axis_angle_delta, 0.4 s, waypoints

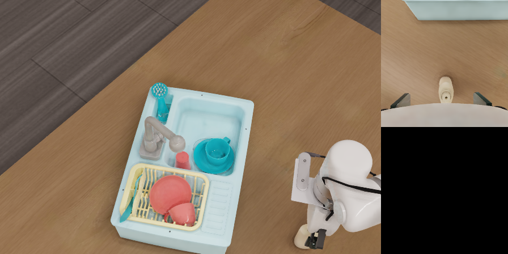R 259 -113 120, 2 4 -100, 52 -85 -2, 89. Camera 132 411 1243, 37 -39 -84, -73 -68 0

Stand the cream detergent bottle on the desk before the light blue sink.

position: 0.6 -0.3 4.4; rotation: -0.48 -0.88 0.00 1.6; gripper: 8.9
